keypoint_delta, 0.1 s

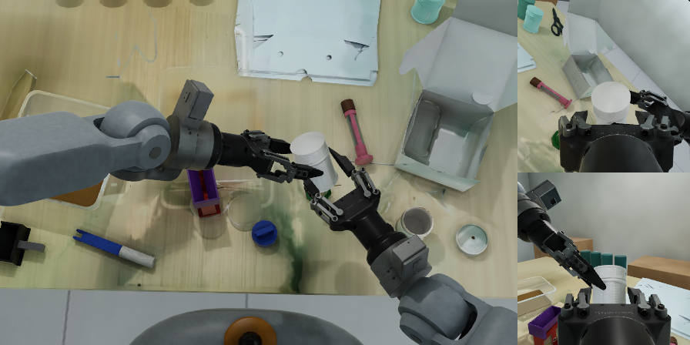R 92 1022 365, -54 17 82, 84 0 55, 57. L 79 1025 366, 85 52 6, 40 -58 -71, 76. Camera 1251, 0 95 32, 100 0 0

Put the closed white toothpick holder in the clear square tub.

R500500500534500522466499478 L505504501502497497499502504
